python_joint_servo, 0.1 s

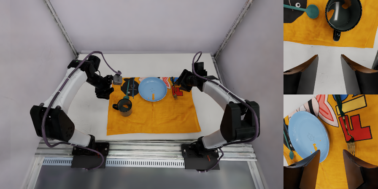R joints 8 89 60 -22 -11 36, 374 -204 113, 58 26 -77, -27 -83 -48, 46. L joints -9 87 79 -73 29 69, 269 211 174, 4 -49 -87, -99 -15 5, 45. Camera -111 16 850, 49 1 -87, 2 -100 0
right.servo_j([0.140, 1.555, 1.040, -0.392, -0.184, 0.633])
right.gripper.move(0.046)
left.servo_j([-0.156, 1.512, 1.377, -1.273, 0.512, 1.204])
left.gripper.move(0.045)

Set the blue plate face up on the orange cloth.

right.servo_j([0.127, 1.550, 1.077, -0.433, -0.207, 0.599])
left.servo_j([-0.126, 1.465, 1.362, -1.255, 0.493, 1.166])
left.gripper.move(0.046)
